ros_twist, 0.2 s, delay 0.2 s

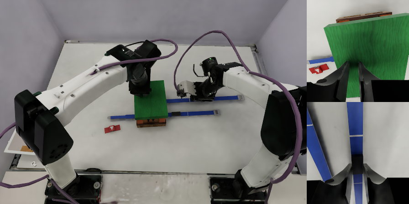R 370 -210 42, 12 24 -96, 99 7 14, 19. L 338 58 141, 36 -3 -93, -4 -100 2, 14. Camera 9 3 706, 45 1 -89, 2 -100 -1

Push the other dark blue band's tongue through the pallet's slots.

right_twist: {linear: {x: -0.004, y: 0.019, z: -0.001}, angular: {x: 0.08, y: 0.03, z: 0.01}}
right_gripper: {position: 0.015}
left_twist: {linear: {x: 0.000, y: 0.000, z: 0.000}, angular: {x: 0.00, y: 0.00, z: 0.00}}
left_gripper: {position: 0.014}
